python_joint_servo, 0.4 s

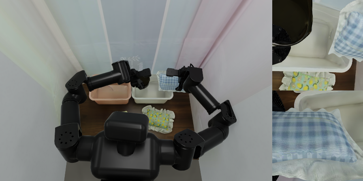R joints -53 -56 61 -96 13 38 72, 513 -326 238, 15 7 -99, 99 -7 15, 96. L joints -73 18 -82 -88 45 62 -27, 469 -72 232, 6 -42 -90, -99 -16 1, 5. Camera -45 -26 1383, 39 0 -92, 5 -100 2
right.servo_j([-0.932, -0.974, 1.058, -1.681, 0.222, 0.667, 1.261])
right.gripper.move(0.096)
left.servo_j([-1.283, 0.312, -1.439, -1.528, 0.790, 1.087, -0.475])
left.gripper.move(0.005)

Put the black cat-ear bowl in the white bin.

right.gripper.move(0.056)
left.servo_j([-1.159, 0.173, -1.520, -1.239, 0.618, 0.892, -0.544])
left.gripper.move(0.000)
